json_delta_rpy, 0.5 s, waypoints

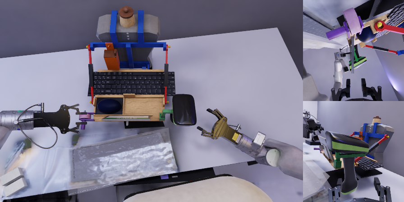R 306 -215 124, 66 73 17, 71 -68 16, 68. L 378 200 209, -4 -92 -39, 91 -20 37, 24. Camera 124 29 848, 38 -9 -92, -22 -98 0

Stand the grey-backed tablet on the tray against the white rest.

{"done": true}
